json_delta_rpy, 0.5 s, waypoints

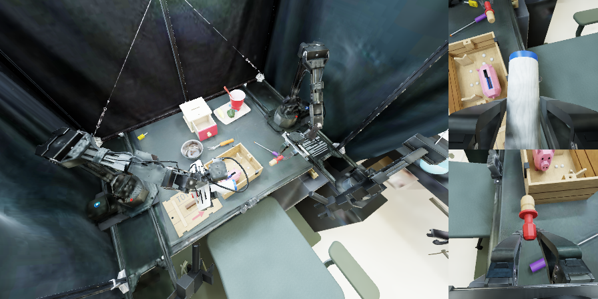R -222 -230 96, -2 75 -66, 100 1 -1, 20. L -253 140 260, -15 -56 -82, -97 26 1, 39. Camera -434 216 837, 45 -26 -85, -50 -87 0

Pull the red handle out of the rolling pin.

{"right": {"position": {"x": -5.3, "y": -2.3, "z": -50.7}, "rotation": {"roll": 0.1, "pitch": -1.0, "yaw": 1.9}, "grip": 0.00}, "left": {"rotation": {"roll": 0.0, "pitch": 0.0, "yaw": 0.1}, "grip": 0.00}}
